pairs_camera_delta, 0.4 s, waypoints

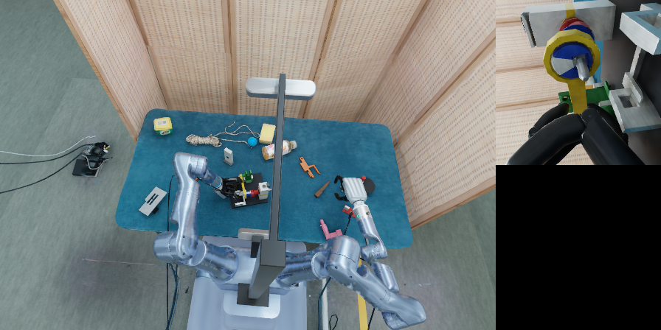R 374 100 1202, -69 8 72, 0 -99 11, 39, tips -33 97 115, -52 126 136, -52 87 95, -55 85 65, -70 83 53. L -30 82 1352, 82 -45 35, -14 44 89, 21, tips 20 101 113, 44 114 136, 38 76 82, 48 74 63, 62 70 51. Camera 1297, 2 -47 -88

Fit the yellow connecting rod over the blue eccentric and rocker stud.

R: position x=+0 y=+0 z=+0 grip=+5 thumb thumb_x=+0 thumb_y=+0 thumb_z=+0 index index_x=+0 index_y=-1 index_z=+0 | L: position x=-8 y=+2 z=+0 rotation rx=+0.1 ry=-0.2 rz=+0.0 grip=+5 thumb thumb_x=+0 thumb_y=+0 thumb_z=-1 index index_x=+0 index_y=-1 index_z=+0 little little_x=+0 little_y=+0 little_z=+0
